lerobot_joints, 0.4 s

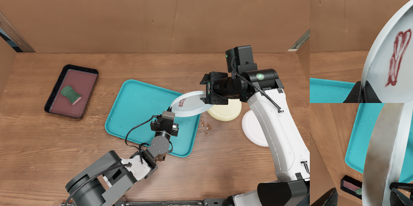R joints 8 98 98 -66 -20 99, 388 -138 257, 34 38 -86, -93 2 -36, 51. L joints -50 106 33 70 -33 -6, 352 -26 170, 96 -28 -5, -28 -96 8, 3. Camera 77 46 859, 40 -2 -91, -2 -100 1
{"right_j1.pos": 8.3, "right_j2.pos": 98.1, "right_j3.pos": 98.4, "right_j4.pos": -65.8, "right_j5.pos": -19.8, "right_j6.pos": 99.3, "right_grip.pos": 54, "left_j1.pos": -49.6, "left_j2.pos": 106.4, "left_j3.pos": 33.3, "left_j4.pos": 70.1, "left_j5.pos": -33.4, "left_j6.pos": -5.6, "left_grip.pos": 3}

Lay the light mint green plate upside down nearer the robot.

{"right_j1.pos": 9.1, "right_j2.pos": 98.8, "right_j3.pos": 94.2, "right_j4.pos": -62.0, "right_j5.pos": -19.7, "right_j6.pos": 100.2, "right_grip.pos": 53, "left_j1.pos": -49.6, "left_j2.pos": 106.4, "left_j3.pos": 33.3, "left_j4.pos": 70.1, "left_j5.pos": -33.4, "left_j6.pos": -5.6, "left_grip.pos": 0}
